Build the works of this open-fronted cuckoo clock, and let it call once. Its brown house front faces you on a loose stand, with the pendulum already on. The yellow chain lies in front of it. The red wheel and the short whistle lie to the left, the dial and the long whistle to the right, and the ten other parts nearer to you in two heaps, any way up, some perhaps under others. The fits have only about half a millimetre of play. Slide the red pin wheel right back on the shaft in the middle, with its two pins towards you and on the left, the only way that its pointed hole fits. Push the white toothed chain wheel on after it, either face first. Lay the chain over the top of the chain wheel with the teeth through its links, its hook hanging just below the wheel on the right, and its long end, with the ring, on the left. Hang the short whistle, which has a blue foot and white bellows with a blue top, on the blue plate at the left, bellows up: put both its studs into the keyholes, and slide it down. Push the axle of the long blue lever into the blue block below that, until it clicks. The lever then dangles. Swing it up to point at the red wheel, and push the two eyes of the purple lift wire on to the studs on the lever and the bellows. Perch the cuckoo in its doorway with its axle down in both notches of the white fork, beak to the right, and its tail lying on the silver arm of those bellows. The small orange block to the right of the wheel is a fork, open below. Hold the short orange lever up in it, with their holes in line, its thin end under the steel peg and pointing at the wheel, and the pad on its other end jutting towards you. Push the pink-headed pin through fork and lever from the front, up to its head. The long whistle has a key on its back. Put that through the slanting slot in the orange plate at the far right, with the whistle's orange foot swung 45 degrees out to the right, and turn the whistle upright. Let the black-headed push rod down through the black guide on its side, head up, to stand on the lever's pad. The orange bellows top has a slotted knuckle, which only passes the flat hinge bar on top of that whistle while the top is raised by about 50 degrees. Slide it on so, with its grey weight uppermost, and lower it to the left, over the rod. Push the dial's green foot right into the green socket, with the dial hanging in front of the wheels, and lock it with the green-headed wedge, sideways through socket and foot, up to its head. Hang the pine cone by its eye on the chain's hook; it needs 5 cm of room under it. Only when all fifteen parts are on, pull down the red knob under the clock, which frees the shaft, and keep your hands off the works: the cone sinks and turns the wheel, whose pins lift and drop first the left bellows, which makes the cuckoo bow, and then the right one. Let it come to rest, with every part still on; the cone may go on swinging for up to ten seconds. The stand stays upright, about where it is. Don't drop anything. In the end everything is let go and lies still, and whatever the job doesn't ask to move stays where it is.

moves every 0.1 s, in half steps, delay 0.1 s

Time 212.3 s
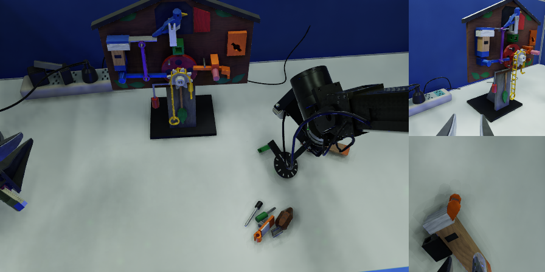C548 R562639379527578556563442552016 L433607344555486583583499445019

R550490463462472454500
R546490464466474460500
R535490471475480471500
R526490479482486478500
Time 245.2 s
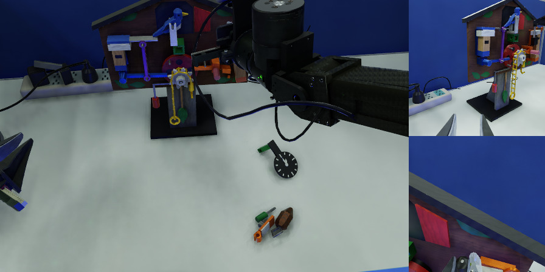C548 R511583389465520592593496536009 L433607344555486583583499445019

R504480500
R504474498
R504472498
R504470498506502505500
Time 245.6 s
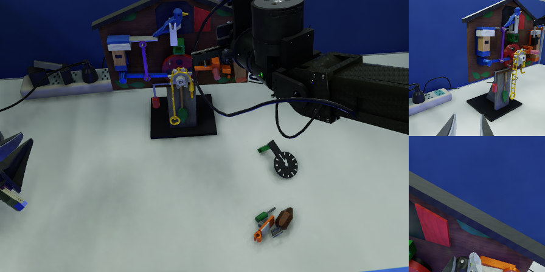C548 R511583389465522591593496536009 L433607344555486583583499445019

R504470500508502505500
R504468500508502505500
R504468500508502505500
R504468500508502505500
R504468500508502505500
R504468500508502505500
R502470500508502505500
R502472500508500505500
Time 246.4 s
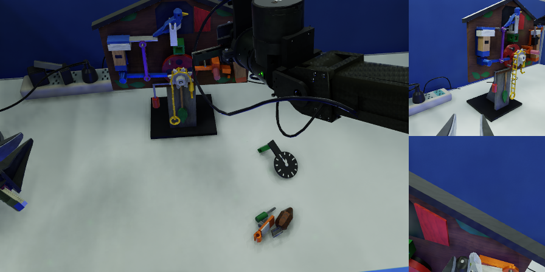C548 R511583389466522592593496536009 L433607344555486583583499445019

R500476500506500505500
R498484500
R498492500
R498496500
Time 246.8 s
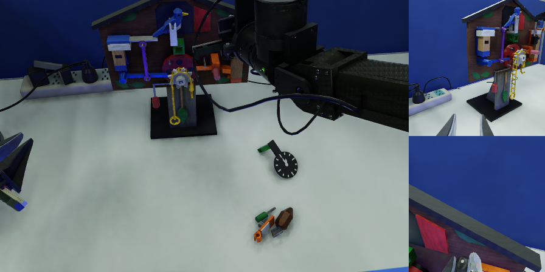C548 R512580389466519592594496535009 L433607344555486583583499445019

hold
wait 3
R500496500
R502494500500500502500
R502496500
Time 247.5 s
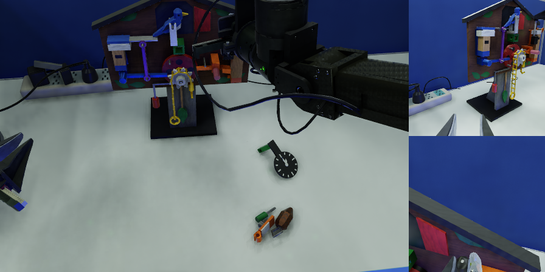C548 R512579389466518592594497535009 L433607344555486583583499445019

R504498500
R504502500500500502500
R504504500
R502508500
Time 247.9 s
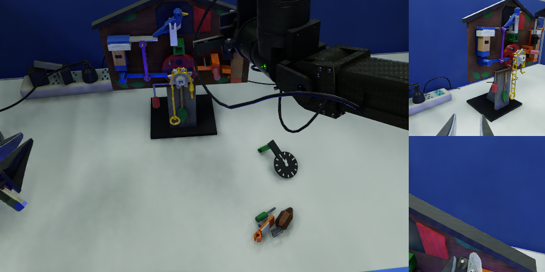C548 R512578389466517593594498535009 L433607344555486583583499445019

R500512500
R500510500
R500510500
R500510500
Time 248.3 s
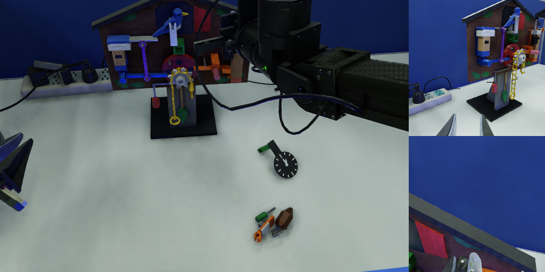C548 R512579389466517592594498535009 L433607344555486583583499445019

R500512500
R500512500
R502512502
R502514502
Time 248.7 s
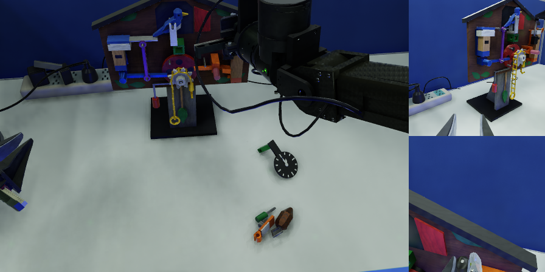C548 R512580389466517592594498535009 L433607344555486583583499445019

R502516502
R502518502
R502518502
R502522502
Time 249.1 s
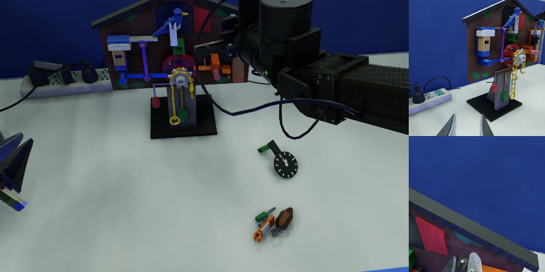C548 R512580388465516592593498536009 L433607344555486583583499445019

R502524502
R502526502
R502528504
R502530504
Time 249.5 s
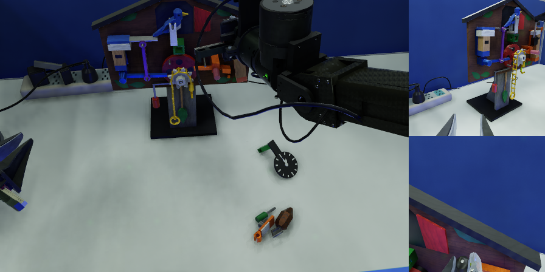C548 R512581388464515592593499536009 L433607344555486583583499445019

R504532504494502495500
R504532504494504495500
R504532504494504495500
R506528505496504498500
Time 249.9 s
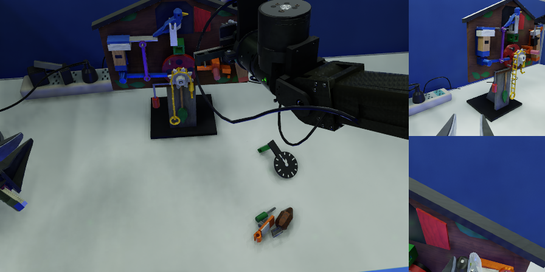C548 R512583388464516592593499537009 L433607344555486583583499445019

R506526505
R506526505494502495500
R506526505494502495500
R506526505494502495500
